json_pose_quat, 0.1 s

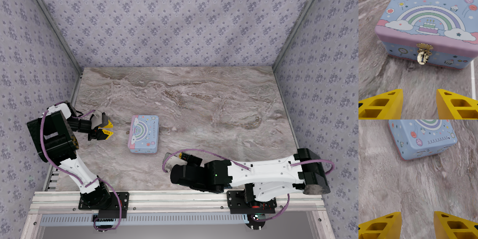R 114 -7 167, 61 41 -68, 79 -38 48, 31. L 290 304 96, 15 -79 -59, -98 -18 0, 32. Camera -160 -1 958, 50 -1 -86, -1 -100 0
{"right": {"position": [0.114, -0.007, 0.167], "rotation": [0.022, 0.730, 0.555, 0.399], "gripper": 0.031}, "left": {"position": [0.290, 0.304, 0.096], "rotation": [0.289, 0.687, -0.570, 0.347], "gripper": 0.032}}

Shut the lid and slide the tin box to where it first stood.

{"done": true}
